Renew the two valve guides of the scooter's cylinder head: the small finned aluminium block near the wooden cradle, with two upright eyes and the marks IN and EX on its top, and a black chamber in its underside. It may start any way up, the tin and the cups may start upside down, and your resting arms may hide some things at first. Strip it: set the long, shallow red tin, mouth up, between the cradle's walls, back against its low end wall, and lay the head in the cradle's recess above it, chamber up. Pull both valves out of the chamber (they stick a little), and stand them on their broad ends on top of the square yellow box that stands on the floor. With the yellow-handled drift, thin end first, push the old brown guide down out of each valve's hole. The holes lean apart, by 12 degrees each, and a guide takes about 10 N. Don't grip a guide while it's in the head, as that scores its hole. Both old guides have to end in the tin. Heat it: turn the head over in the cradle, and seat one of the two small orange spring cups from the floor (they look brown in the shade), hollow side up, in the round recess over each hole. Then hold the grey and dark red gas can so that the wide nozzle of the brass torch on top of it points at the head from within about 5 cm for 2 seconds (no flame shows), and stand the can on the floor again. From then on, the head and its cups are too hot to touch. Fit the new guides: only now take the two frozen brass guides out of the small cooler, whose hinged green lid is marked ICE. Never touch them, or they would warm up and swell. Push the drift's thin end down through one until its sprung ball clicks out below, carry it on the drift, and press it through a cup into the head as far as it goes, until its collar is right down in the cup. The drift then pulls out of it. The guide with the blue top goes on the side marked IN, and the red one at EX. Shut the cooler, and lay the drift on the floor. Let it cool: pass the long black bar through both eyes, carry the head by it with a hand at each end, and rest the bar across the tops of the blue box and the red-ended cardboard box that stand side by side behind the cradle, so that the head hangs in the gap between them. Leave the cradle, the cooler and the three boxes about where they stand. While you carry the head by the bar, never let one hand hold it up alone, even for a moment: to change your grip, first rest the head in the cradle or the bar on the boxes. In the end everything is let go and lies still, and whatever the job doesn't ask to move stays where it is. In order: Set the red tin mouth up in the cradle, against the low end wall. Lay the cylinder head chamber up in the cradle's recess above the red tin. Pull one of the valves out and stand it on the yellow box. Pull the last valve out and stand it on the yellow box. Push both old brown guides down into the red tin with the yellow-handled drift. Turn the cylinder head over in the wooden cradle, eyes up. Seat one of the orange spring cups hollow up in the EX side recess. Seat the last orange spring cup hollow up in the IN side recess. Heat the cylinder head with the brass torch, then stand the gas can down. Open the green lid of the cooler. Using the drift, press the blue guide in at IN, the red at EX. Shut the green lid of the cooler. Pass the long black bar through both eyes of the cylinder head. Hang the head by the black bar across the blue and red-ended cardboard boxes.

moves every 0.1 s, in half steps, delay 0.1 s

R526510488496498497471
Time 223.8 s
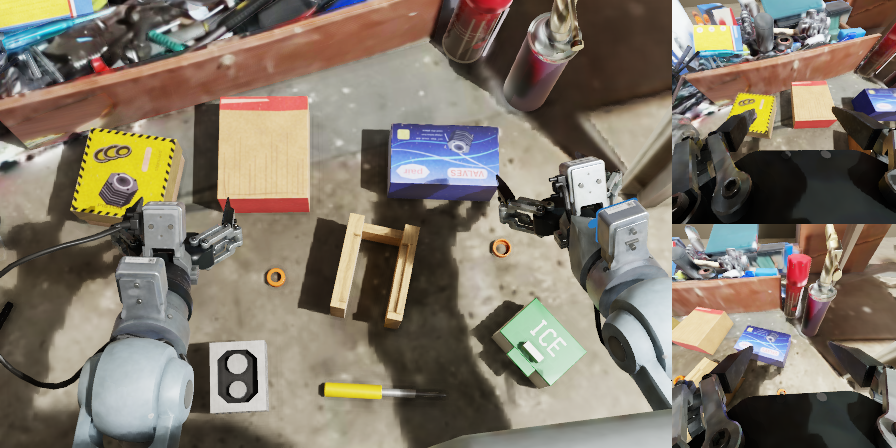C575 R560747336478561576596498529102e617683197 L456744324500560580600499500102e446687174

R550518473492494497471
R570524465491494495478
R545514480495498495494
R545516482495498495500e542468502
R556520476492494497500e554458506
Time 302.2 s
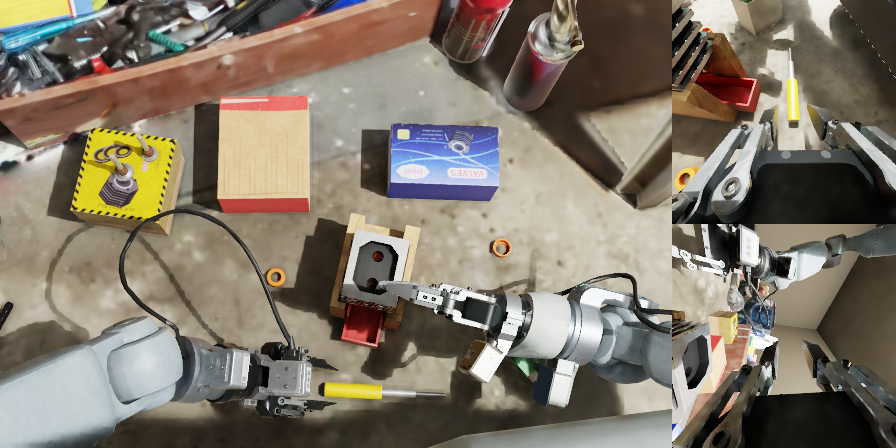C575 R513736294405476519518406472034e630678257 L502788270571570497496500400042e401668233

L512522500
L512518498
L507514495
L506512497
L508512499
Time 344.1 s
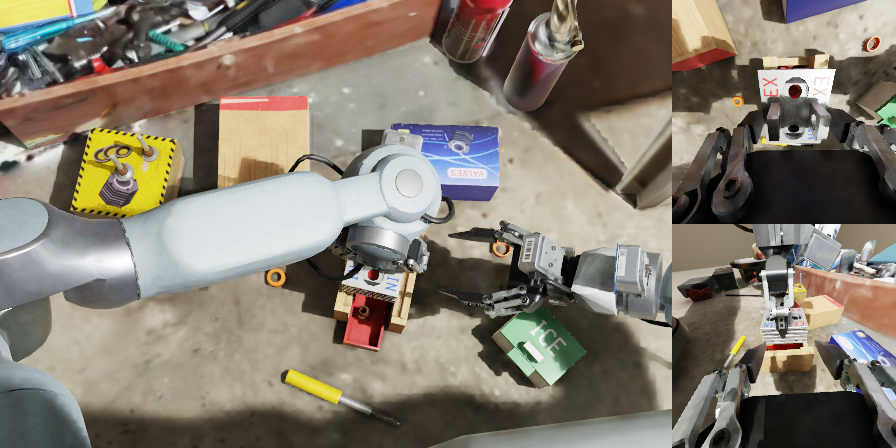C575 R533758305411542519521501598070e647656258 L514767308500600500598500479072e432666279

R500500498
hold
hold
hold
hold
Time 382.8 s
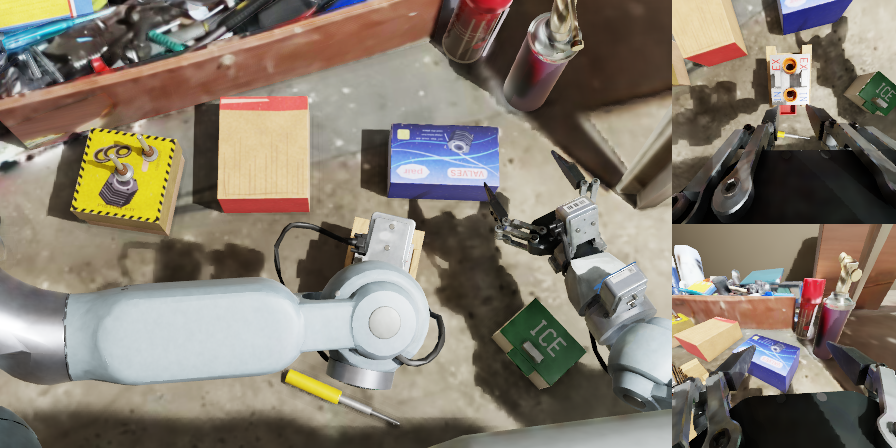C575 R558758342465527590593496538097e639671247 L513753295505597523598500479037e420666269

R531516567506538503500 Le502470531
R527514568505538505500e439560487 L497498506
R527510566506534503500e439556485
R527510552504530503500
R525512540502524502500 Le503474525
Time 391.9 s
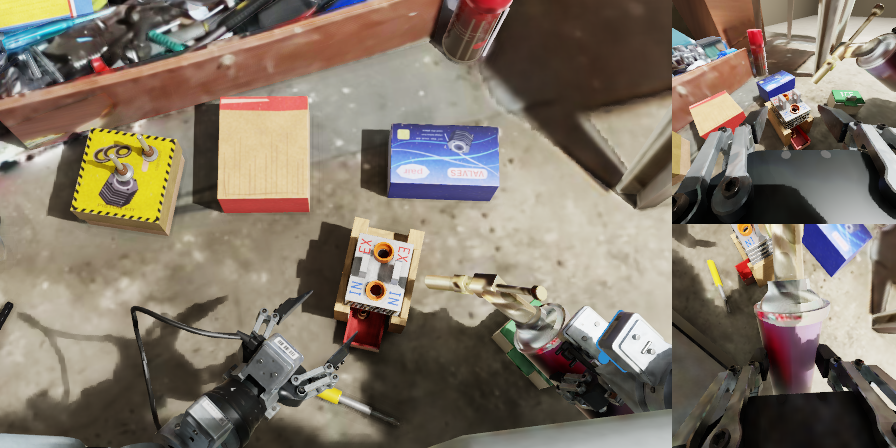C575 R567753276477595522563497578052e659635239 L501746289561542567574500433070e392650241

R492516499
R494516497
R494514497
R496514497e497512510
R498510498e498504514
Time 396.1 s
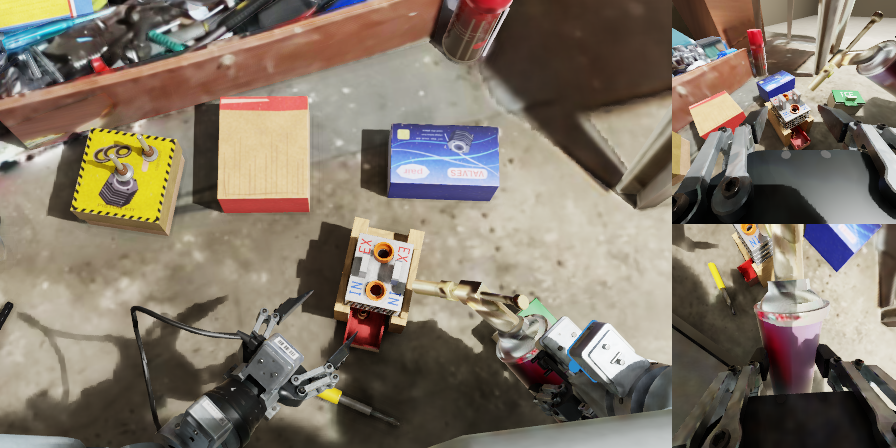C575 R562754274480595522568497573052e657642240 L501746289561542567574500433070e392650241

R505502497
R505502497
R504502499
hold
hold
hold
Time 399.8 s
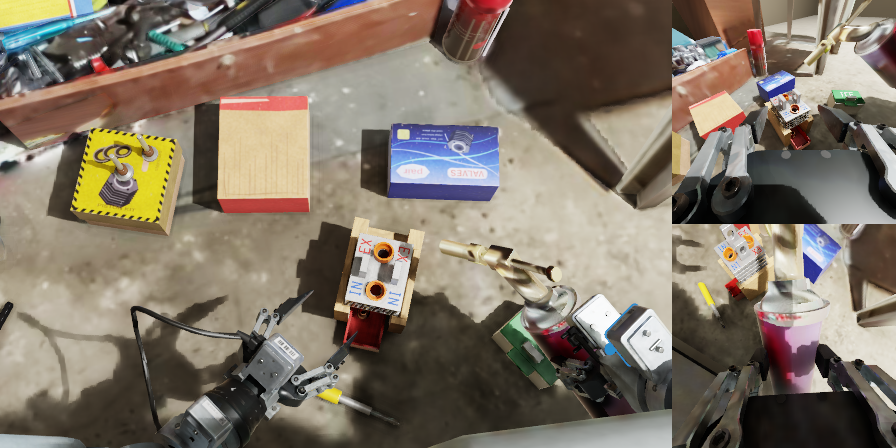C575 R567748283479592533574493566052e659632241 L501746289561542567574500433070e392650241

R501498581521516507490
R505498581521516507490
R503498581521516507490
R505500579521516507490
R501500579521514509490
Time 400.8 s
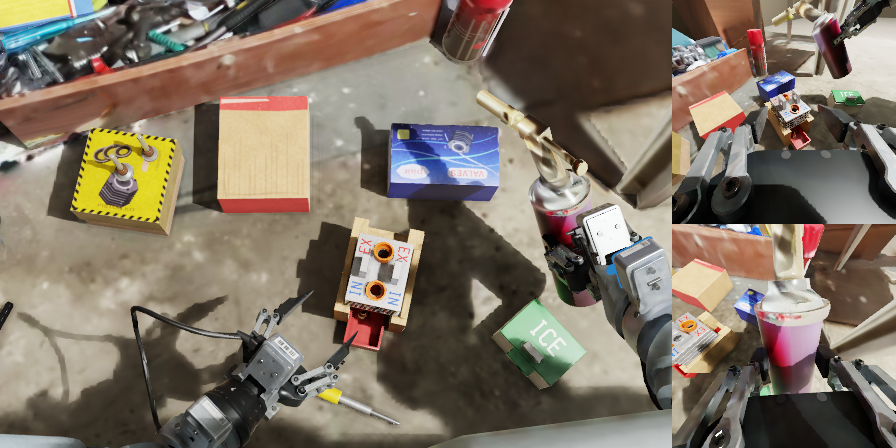C575 R568748322482571568591486539052e654649240 L501746289561542567574500433070e392650241

R504496583521516507490
R506496584521518507490
R507496582521518507490
R507496582521516507490
R507496582521516507490
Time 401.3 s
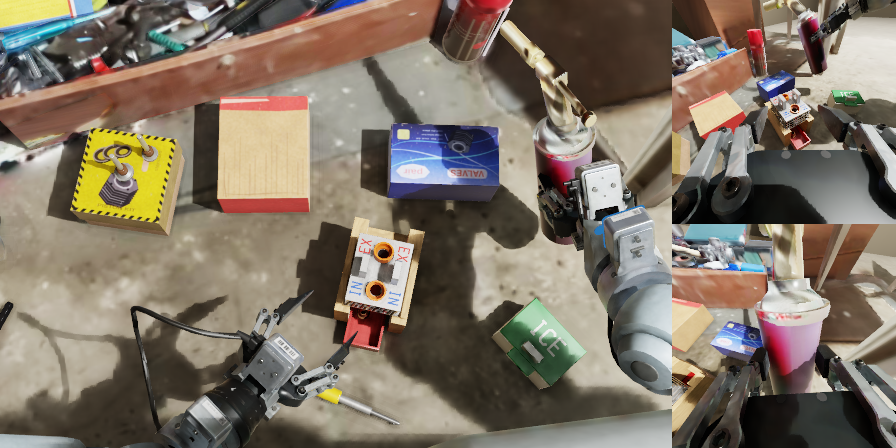C575 R569748339488559580596486525052e648661240 L501746289561542567574500433070e392650241

R506496584521516507490
R506500584521516509490e452562499
R508504584521518507490e447564501
R511508580521518507490
R507504549512510504490
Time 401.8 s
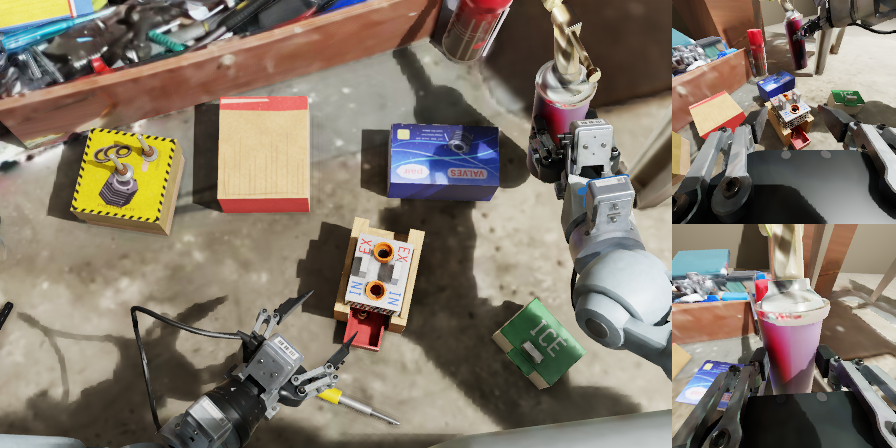C575 R570749358496543590599490509052e638675241 L501746289561542567574500433070e392650241

R509506550512510504490
R507512564517514506490
R503518577521516507490
R507512551512510504490
R509518550512510504490
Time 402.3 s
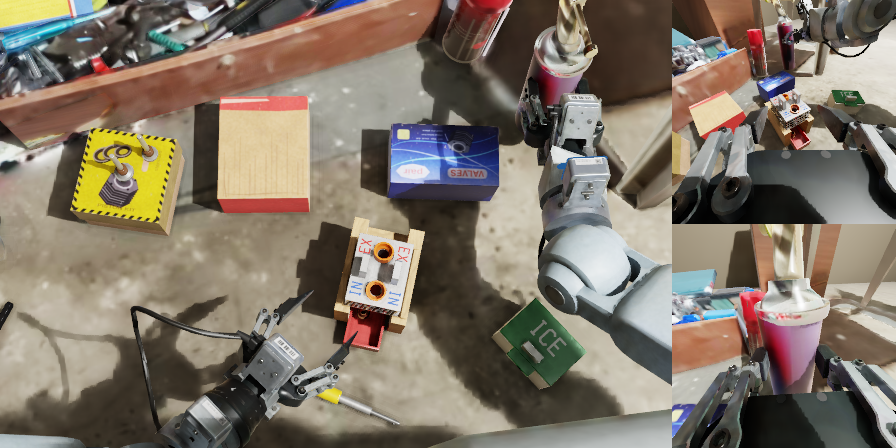C575 R570752371503531595600495499052e625685245 L501746289561542567574500433070e392650241

R510522558516512504490
R504528561516512504490
R509522548512510504490e439530520
R510524532506508501490e452522511
R508526517504506501490
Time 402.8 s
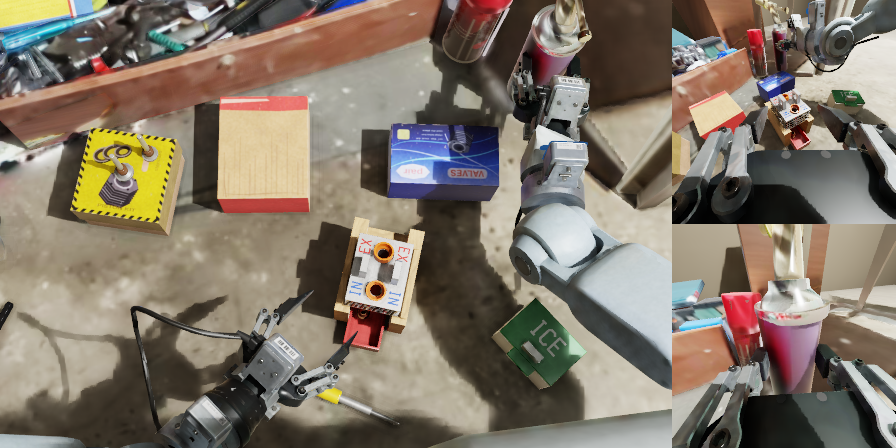C575 R571759383510522597600499490052e612692251 L501746289561542567574500433070e392650241

R504524513
R503518510
R501512510
R499506508504502503490
R497506506
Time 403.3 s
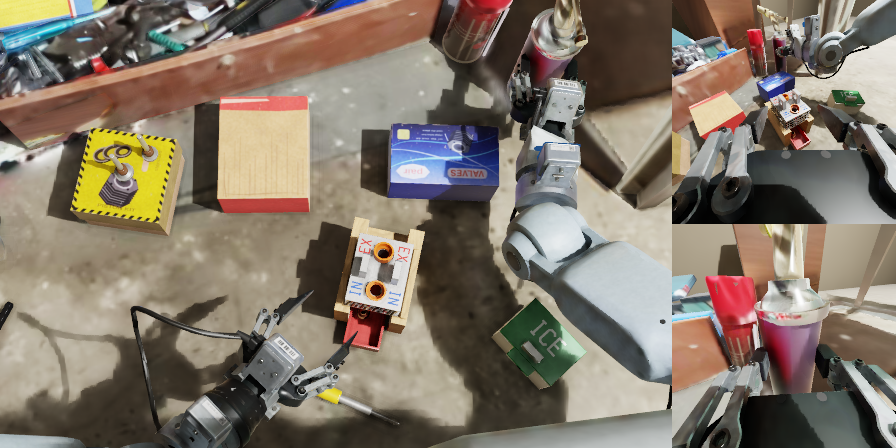C575 R572764385511521597599499489052e606694252 L501746289561542567574500433070e392650241

R499510506
R501510504
R499506504e481508493
R497502504e485508492
hold
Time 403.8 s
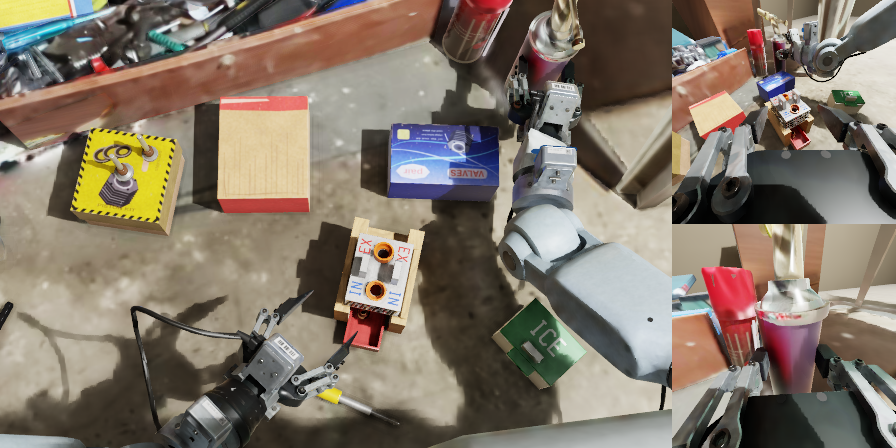C575 R571767385511519597599501488052e602695253 L501746289561542567574500433070e392650241

R502502500500500500540
R500498500500500500540
R500498500500500500540
R500502498498500500522
R502506498498500498508
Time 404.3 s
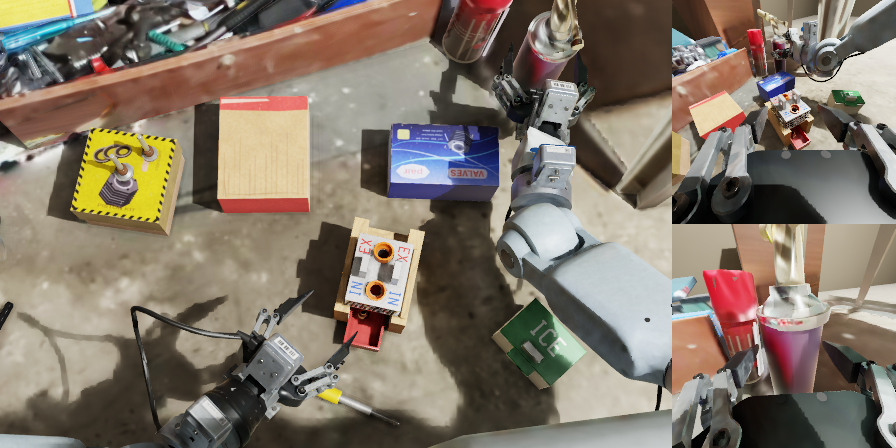C575 R571766386511519597599501488092e602696252 L501746289561542567574500433070e392650241

R502504498
R502504498
hold
hold
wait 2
R494494473 L529500508498508502460
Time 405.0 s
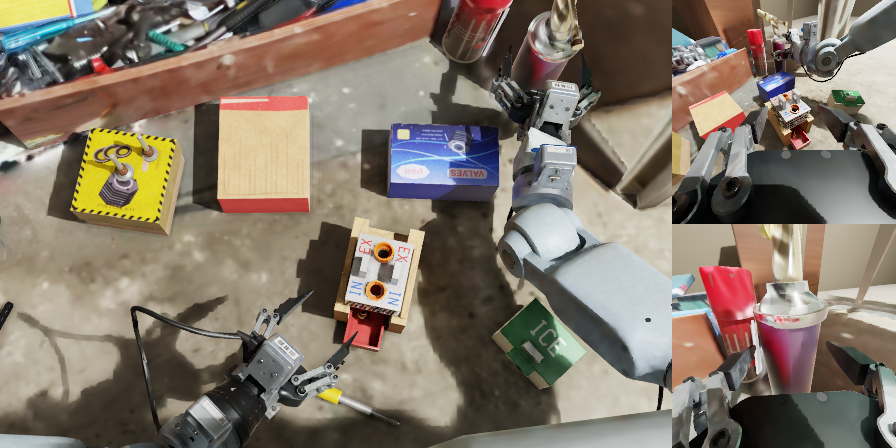C575 R572767385512520597599500488096e603696251 L501746289561542567574500433070e393650242

R491490448 L558500518495516505460
R491492436 L571492528497518504460
R493492434 L572490516499518504460
R493488436e524498443 L573494500497518504471
R493490436e522498443 L576494493495518503486e521520523
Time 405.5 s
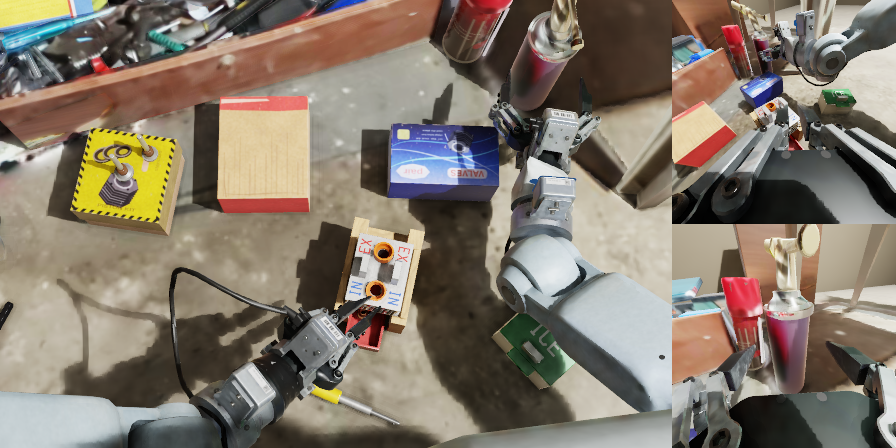C575 R570764373512519597599500488096e608695244 L515747292567547557565501424007e396652249

R509486437494490499500 L574496490497518504500e523524521
R519482438488480496500 L575498486497516504500
R527478439489480494500 L574502480495516503500
R513476439489478494500 L569512481497516504500
R511478437489476494500 L565524483497516504500
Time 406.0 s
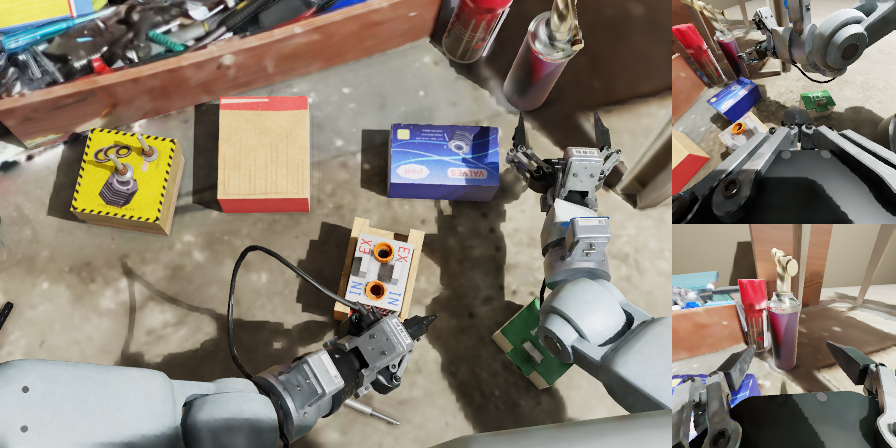C575 R573760357499527596600496503096e625686232 L535748287573552544551500414000e404659257

R517480440489478494500e573438468 L557536482497514504500
R515482437488478496500e569434471 L547548482497510504500e539542510
R519478440488478496500 L539560479497510504500e538546499
R522478443489478494500 L533562478497508504500
R518476442489478494500 L527564482499506504500
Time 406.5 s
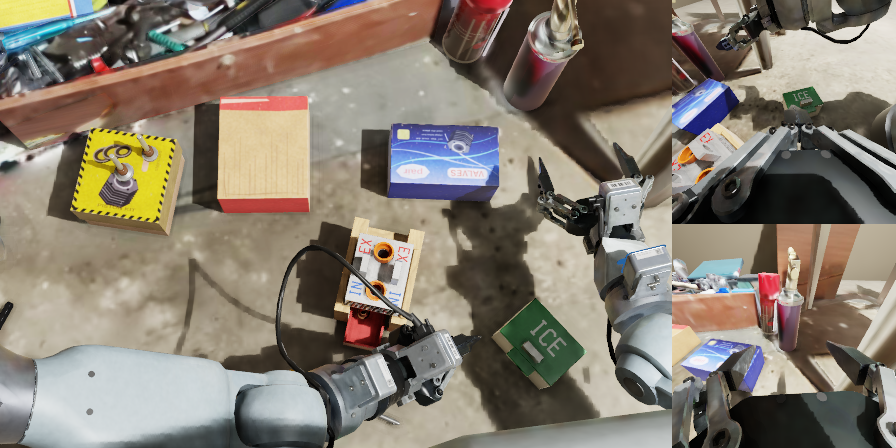C575 R577756343483536592597493521096e641670227 L546758283576555535542500409000e413667261

R519478440489476494500 L523570481500506502500
R520478442489476494500 L521572479498504502500
R520478442489478494500 L517574480497504504500
R519478440489478494500 L521572479497506504500
R516480442489478494500 L519572480e537540481
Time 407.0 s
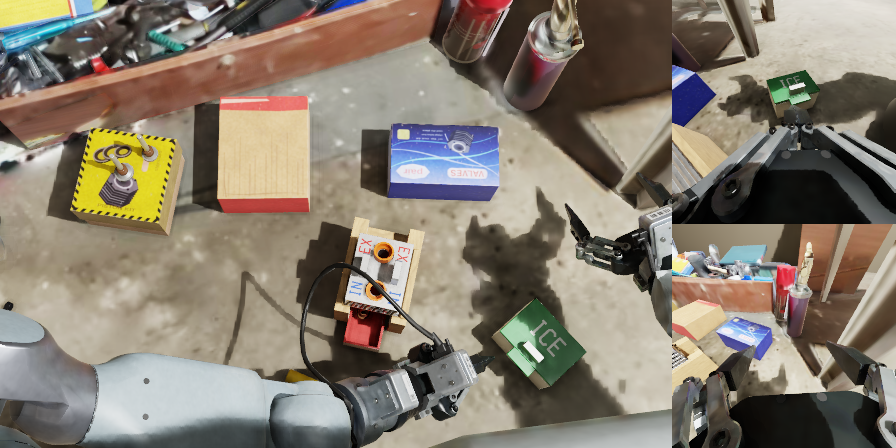C575 R581751328467546582591492541096e655648230 L552774278576557531538500408000e423675261

R519480438487476494500 L510544487e521528481
R520478432487474494500 L501518496
R519482440489478492500
R519484438489478494500
R518480432487476494500
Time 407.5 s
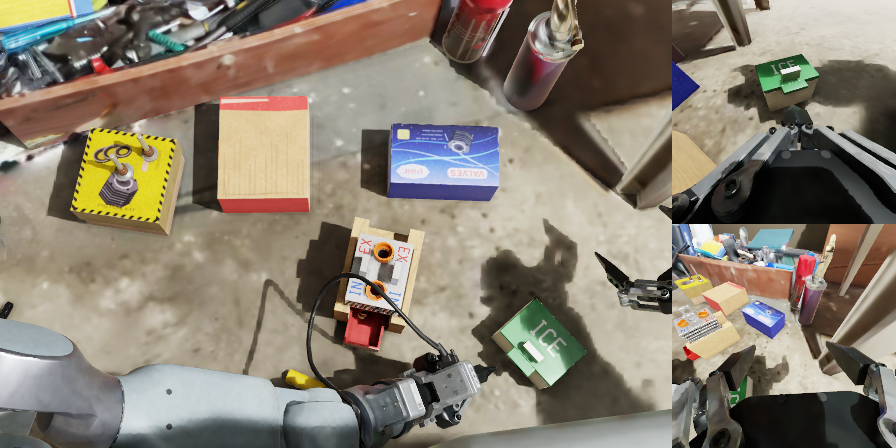C575 R586745314454556569580493560096e660625239 L554782276576558530537500407000e427680259

R523484441487478492500
R519482440487478494500
R519482438489478494500
R520484442489480494500
R511492463492488497500
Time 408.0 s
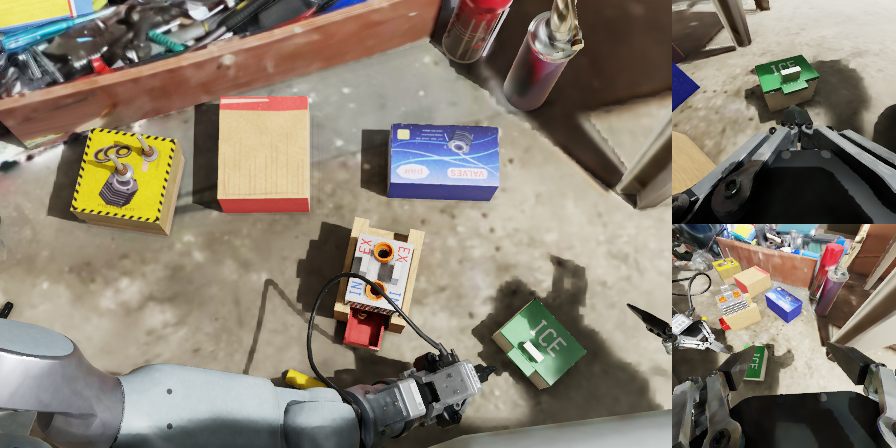C575 R591740299445565553566496575096e659606249 L554781276576558530537500407000e427680259

R510494473494490497500
R508492471494488497500
R512492471494490497500
R510492475494492497500
R507494479496492497500
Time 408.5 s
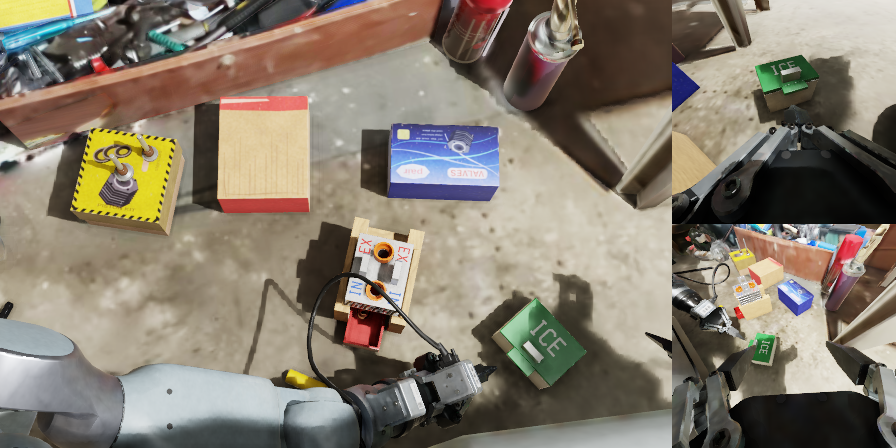C575 R593738291442569543559499581096e657598254 L554781276576558530537500407000e427680259

R504494484498494500500
R504496484496494499500
R508498485496494497500
R508496487498496498500e499488492
R504498488e502492486
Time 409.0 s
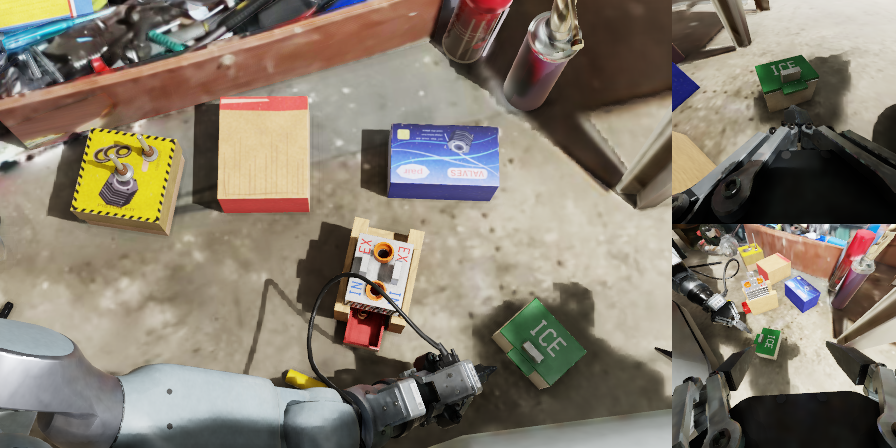C575 R594737287440570539555500584096e656595256 L554781276576558530537500407000e427680259

hold
hold
hold
hold
L517514506
L536528515
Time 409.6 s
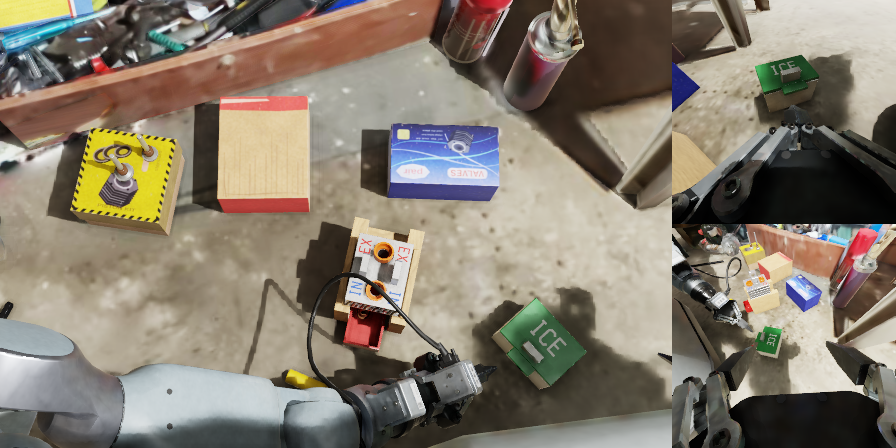C575 R594737287440570539554500584096e656595255 L555782276576558530537500407000e428680259

L538524517
L526518516502500500500
L513492510
L505468505
L507448509
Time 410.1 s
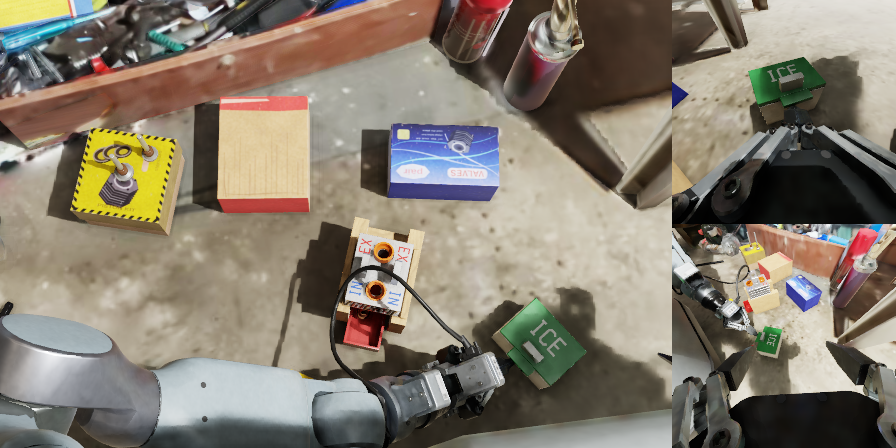C575 R594737287440570538554500584096e656595254 L561784279576557530536500407000e434683260

L514440514
L523438521e487488506
L527442526e491492505
L532448531
L534454531
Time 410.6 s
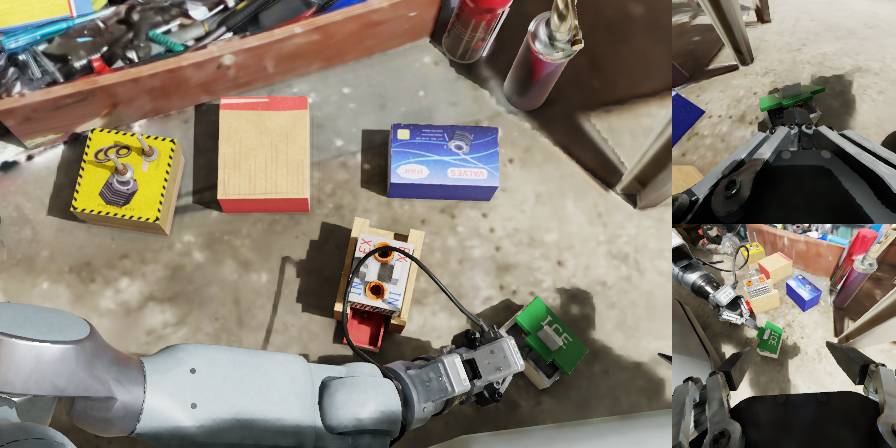C575 R594737287440570538554500584096e656595254 L565772283576557530537500407000e432680263

L539462536
L538470534
L525480526
L517492523
L517498521
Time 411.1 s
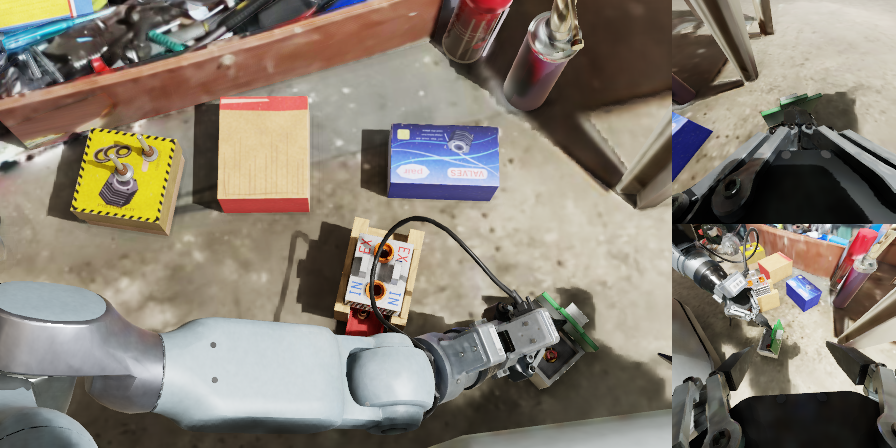C575 R594737287440570538554500584096e656595254 L574765289577557530537500407000e435680266

L517496521
L512498518e508508497
L506500513e503508492
L507502511
L509502507
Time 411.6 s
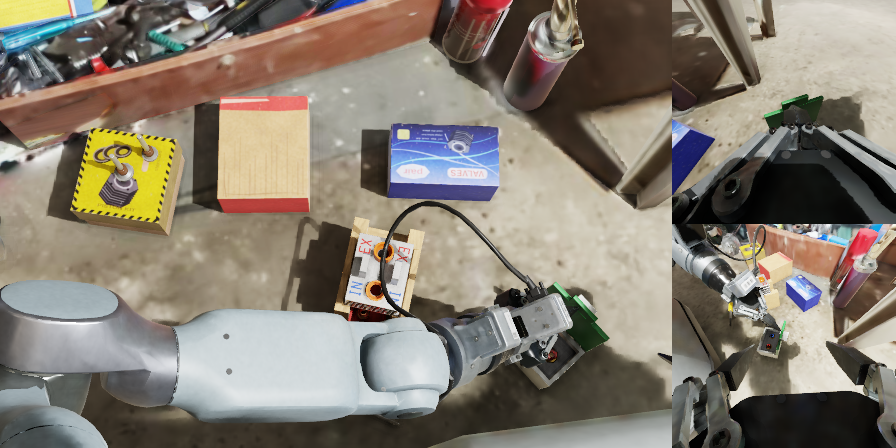C575 R594737287440570538554500584096e656595254 L577764293577557530537500407000e438681267

L511502510
L511502510
L505502509
L499502504
L498502502
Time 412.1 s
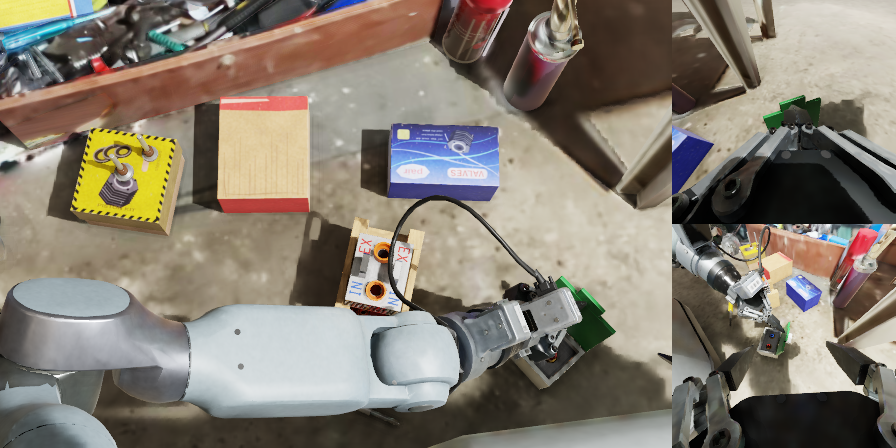C575 R594737287440570538554500584096e656595254 L580764295577557530537500407000e440681267

hold
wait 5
L478488485
L456474468
L460476466
L465468465
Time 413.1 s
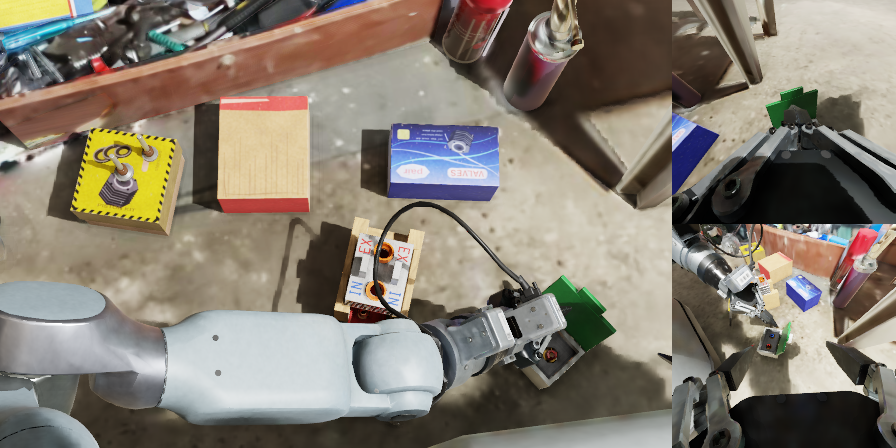C575 R594737287440570538554500584096e656595254 L574762292576557531537500407000e434679266

L456462466
L447462460
L447476458498506500529e441478472
L444492456500512502529e443476472
L443500462500510502523
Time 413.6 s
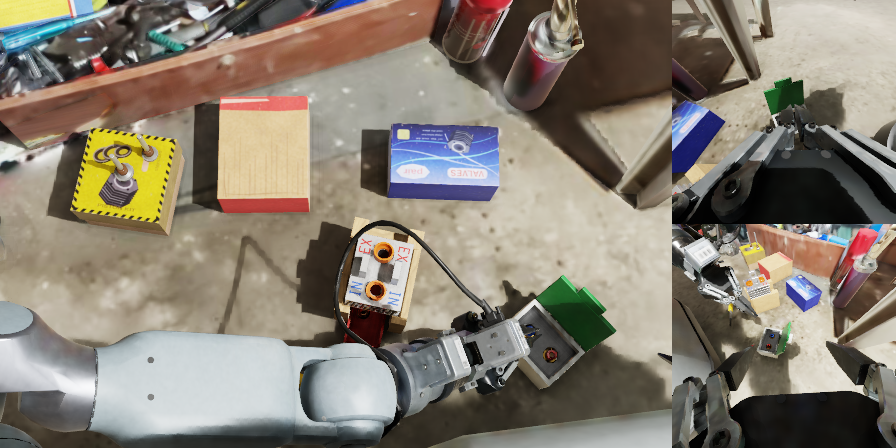C575 R594737287440570538554500584096e656595254 L561756284576558529534501406014e421674262

L445510462498514502520
L444520466499518504515
L439528471501518504510
L435530477499518504500
L430532482499518506500
